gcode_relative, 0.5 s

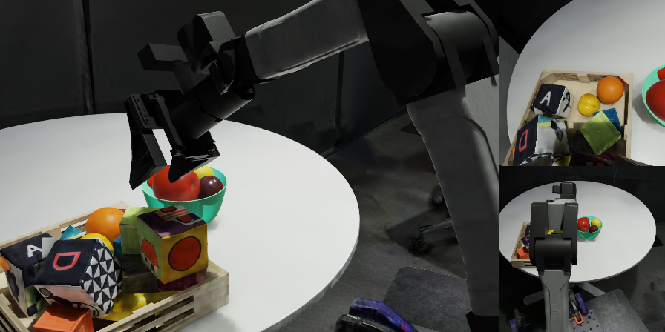R 514 -164 189, 77 3 -63, -17 -95 -26, 74. Camera 41 496 577, 40 -81 -42, -90 -44 0

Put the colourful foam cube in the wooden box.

G91 G1 X-21.9 Y10.3 Z12.3 A-0.5 B-0.1 C0.0 S74.0
